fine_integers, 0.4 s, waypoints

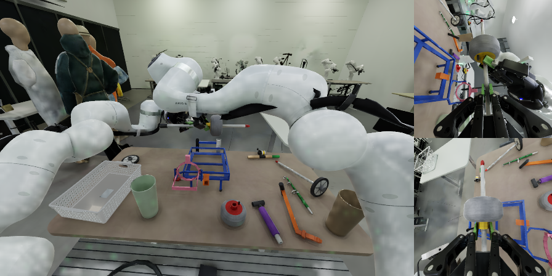R 560 10 284, 36 -48 -80, -92 -7 -38, 28. L 563 87 283, -72 -70 0, 1 0 100, 12. Camera -102 -27 571, 88 4 -47, 6 -100 1
56029,1011,28396,20227,-20879,9691,2786,56290,8722,28326,14793,-6194,-6328,1234

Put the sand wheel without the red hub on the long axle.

56034,995,28405,20207,-20865,9732,0,56389,8692,28419,14767,-6171,-6340,3627
